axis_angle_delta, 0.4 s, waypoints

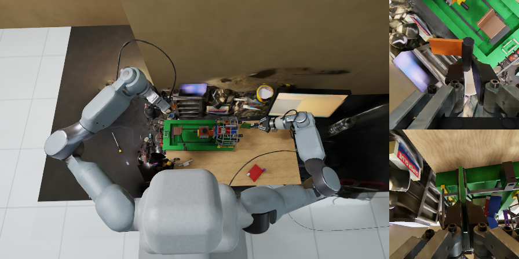R 438 -363 259, 13 75 -65, -98 17 1, 5. L 480 101 484, 1 -34 -94, -67 70 -26, 11. Camera 60 -28 1460, 29 0 -96, -3 -100 -1

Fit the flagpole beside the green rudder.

right position: 0.0 0.0 0.0; rotation: -0.28 0.86 -0.42 0.1; gripper: 0.0
left position: 0.1 -15.1 3.8; rotation: -0.62 0.57 0.54 23.5; gripper: 0.0
